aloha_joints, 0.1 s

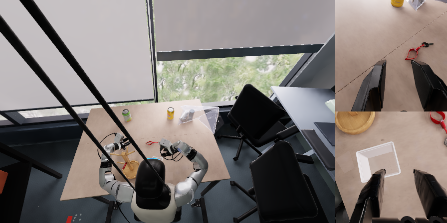R joints -74 -51 37 -13 61 77 36, 268 -24 126, 6 61 -79, 94 -29 -16, 36. L joints -31 57 9 11 -33 43 -53, 356 227 124, 68 -60 -41, -61 -78 15, 31. Camera -122 -58 1010, 65 2 -76, 4 -100 1
[-0.534, 0.986, 0.152, 0.194, -0.581, 0.749, -0.922, 0.38, -1.297, -0.894, 0.641, -0.230, 1.060, 1.351, 0.628, 0.44]

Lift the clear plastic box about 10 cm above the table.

[-0.633, 1.015, 0.069, 0.259, -0.561, 0.761, -1.002, 0.37, -1.309, -0.895, 0.769, -0.178, 0.997, 1.176, 0.719, 0.44]
